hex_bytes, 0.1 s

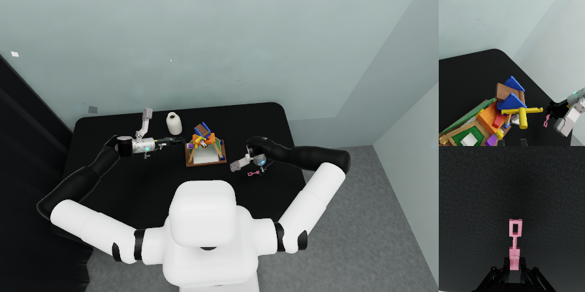R 210 1175 532, 21 98 5, -21 0 98, 13. L -176 995 606, 83 41 38, 56 -57 -60, 24. Camera 1238, 0 87 50, 100 0 0

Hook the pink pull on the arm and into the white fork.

81A80B7D87C08AB8AEFFF800800800800800800A87
